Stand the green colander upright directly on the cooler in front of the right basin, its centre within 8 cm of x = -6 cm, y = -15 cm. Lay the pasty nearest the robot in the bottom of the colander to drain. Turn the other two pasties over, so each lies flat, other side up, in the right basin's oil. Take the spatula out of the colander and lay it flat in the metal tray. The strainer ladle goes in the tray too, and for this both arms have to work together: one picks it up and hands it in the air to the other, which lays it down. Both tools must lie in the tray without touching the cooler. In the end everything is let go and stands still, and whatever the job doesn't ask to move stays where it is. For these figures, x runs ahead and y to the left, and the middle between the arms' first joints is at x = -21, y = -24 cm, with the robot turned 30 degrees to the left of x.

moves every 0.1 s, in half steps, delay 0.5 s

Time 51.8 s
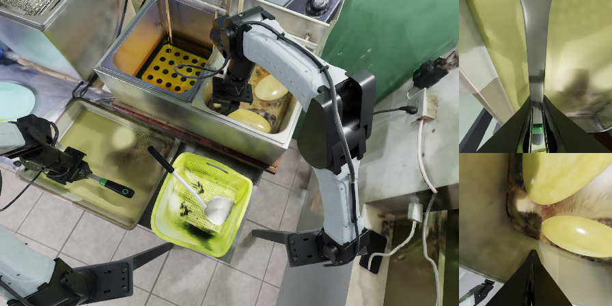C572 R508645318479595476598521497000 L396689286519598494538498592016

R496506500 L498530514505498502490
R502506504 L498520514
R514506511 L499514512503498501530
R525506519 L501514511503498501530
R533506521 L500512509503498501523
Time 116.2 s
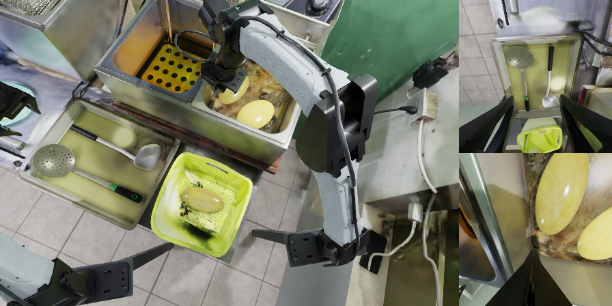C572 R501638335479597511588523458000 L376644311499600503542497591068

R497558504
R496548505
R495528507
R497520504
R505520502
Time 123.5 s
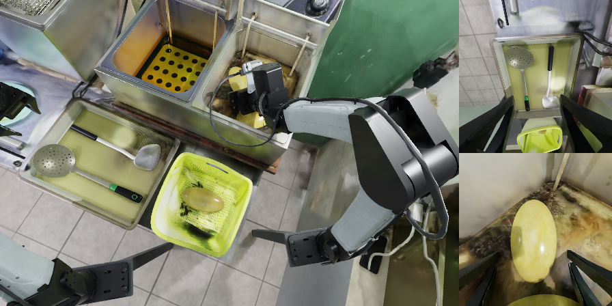C572 R524654348471566569593501538097 L376644311499600503542497591068

R488506529505498502500
R489508526505498502500
R491504522505498502500
R491500518505498502500
R493496517506498504500
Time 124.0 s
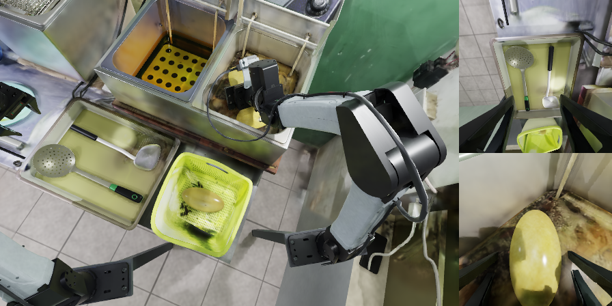C572 R522655352470564571593501538097 L376644311499600503542497591068

R493496517506498504500
R493496517505498502500
R494498514
R496498513
R497498508
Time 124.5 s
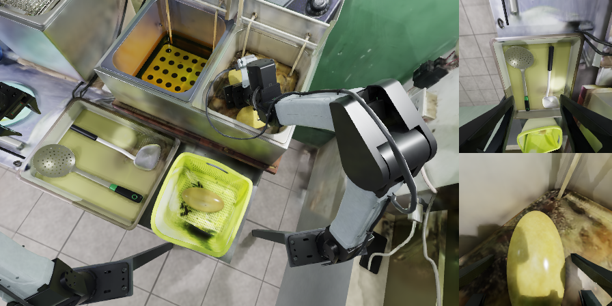C572 R522656353470564571593501538097 L376644311499600503542497591068

R500498504
hold
hold
hold
hold
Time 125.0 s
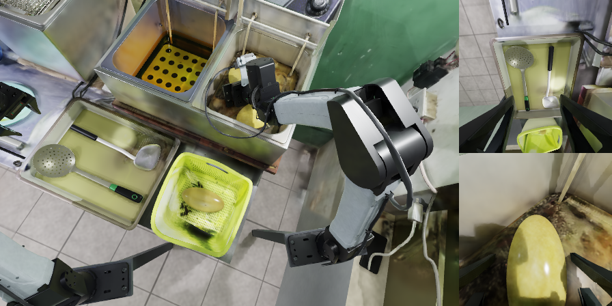C572 R521656355470562572592500538097 L376644311499600503542497591068

R503500501500500500495
R500500500500500500495
R500500500500500500493
R500500500500500500493
R500500500500500500493
R500500500500500500493
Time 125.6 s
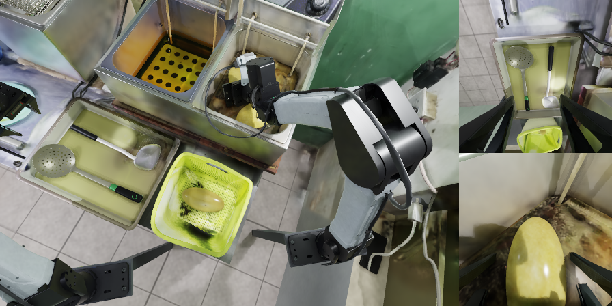C572 R521656356470562572592500538095 L376644311499600503542497591068

R500500500500500500493
R500500500500500500493
R500500500500500500493
R500500500500500500493
R499500498500500500493
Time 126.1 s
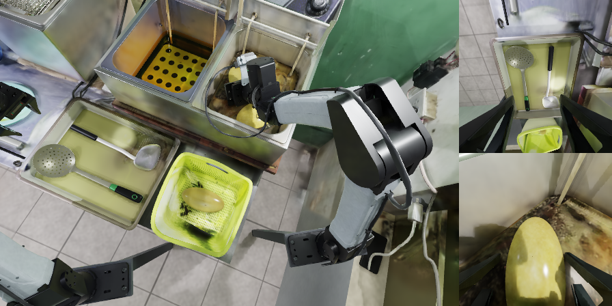C572 R521656356470562572592500538083 L376644311499600503542497591068

R497500499500500500493
R497502499500500500493
R497502499500500500493
R497500499500500500493
R497500499500500500495
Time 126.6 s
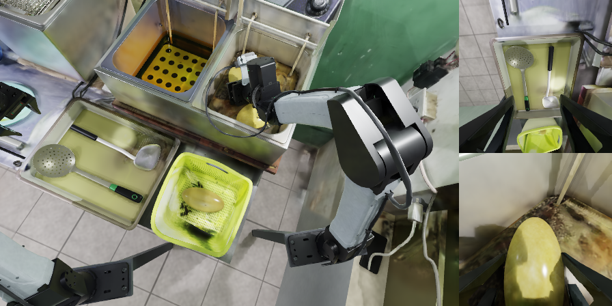C572 R521656356470562573592500538073 L376644311499600503542497591068

R499500498500500500506
R503486492
R506474486
R509444482
R510414479
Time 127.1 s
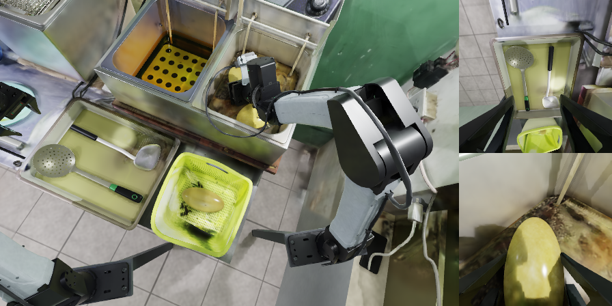C572 R521656356470562573592500538069 L376644311499600503542497591068

R507418483
R503432489
R502456495
R503472496
R502468499
R500464500506500504500
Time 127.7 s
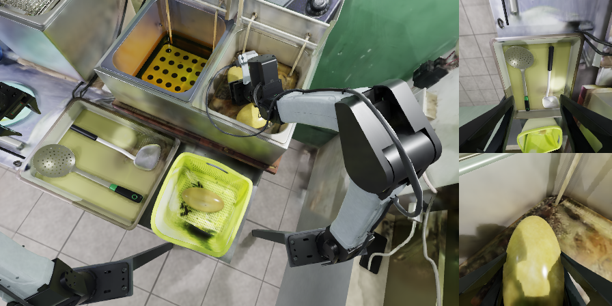C572 R522650354470563571592500538069 L376644311499600503542497591068

R499464503506500504500
R497468504506500504500
R499482503
hold
hold
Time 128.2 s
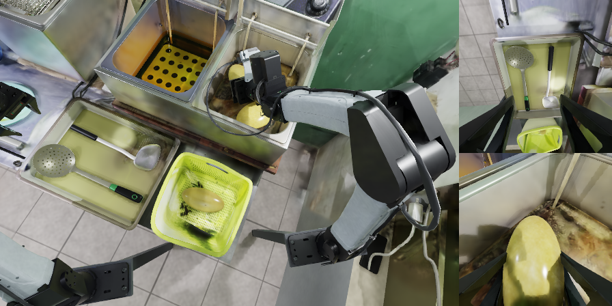C572 R523649353471565571592500538069 L376644311499600503542497591068

hold
hold
hold
hold
R500496500499502494500
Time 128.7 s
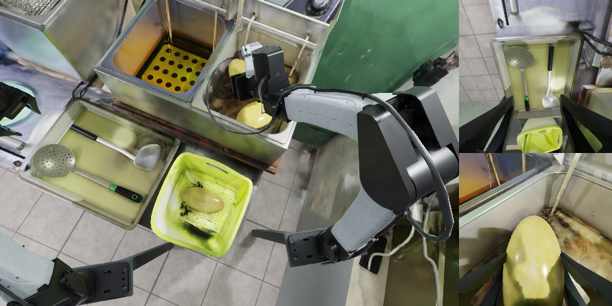C572 R522645353470562572592500538069 L376644311499600503542497591068

R500490500500502487500
R504476503500504473500
R502462504503504462500
R508458507503504453500
R520464508500506448500
R535476511499508445500
R545490513495508442500
R547510512491508444500
R543526509489508447500
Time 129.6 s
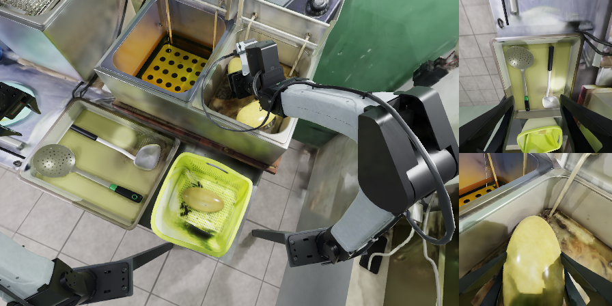C572 R521641354479565573592488538069 L376644311499600503542497591068

R534540501487478430500
R524542494484450412500
R517534494484426398500
R510526497484414391500
R506524499484408389500
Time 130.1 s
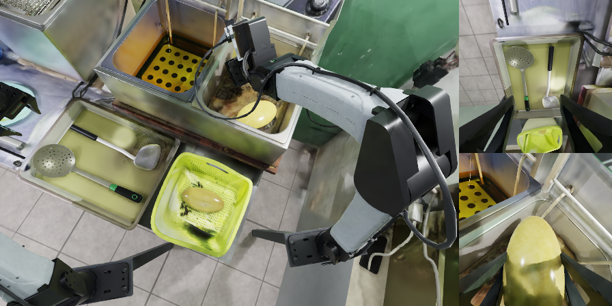C572 R525631359498566575587464534069 L376644311499600503542497591068

R504524500484404387500
R503524501484402387500
R503522501484402385500
R503522501484402387500
R503522501484402387500
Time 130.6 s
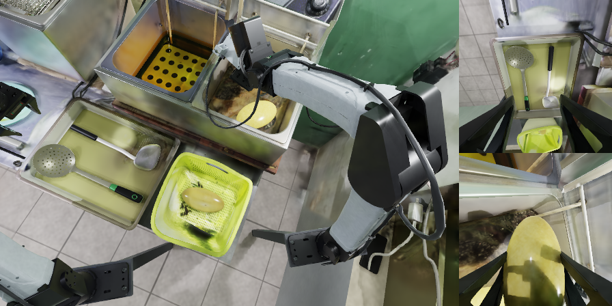C572 R528632359505570571538433563069 L376644311499600503542497591068

R506522504485430409500
R511522508485458431500
R521520514484480443500
R530524514482492444500
R534528509479500441500
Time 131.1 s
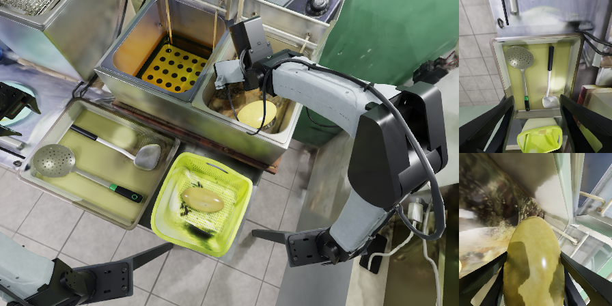C572 R527630360506571570455440566069 L376644311499600503542497591068

R538534503476504440500
R535536493473504439500
R533538485472506438500
R530536480471506439500
R528534479472506440500
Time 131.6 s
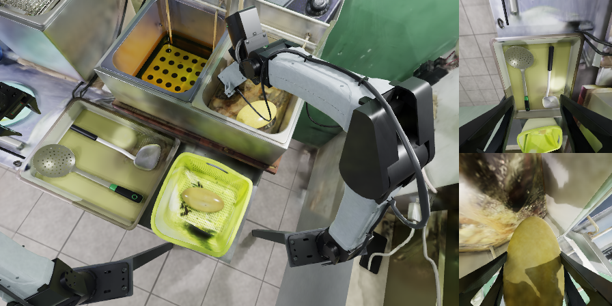C572 R527628365516571569428461557069 L376644311499600503542497591068

R527546475475504452500
R529558474479504464500
R528566472483504471500
R524570476485502476500
R519570475486502478500
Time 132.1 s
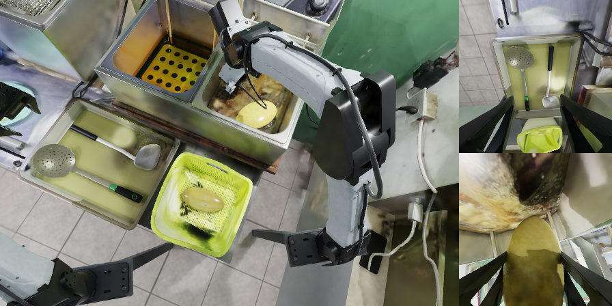C572 R527628368536569563422485561069 L376644311499600503542497591068

R514566475487502480500
R509554478491502482520
R508548476491502482520
R509544473489502483513
R510542470487502484500
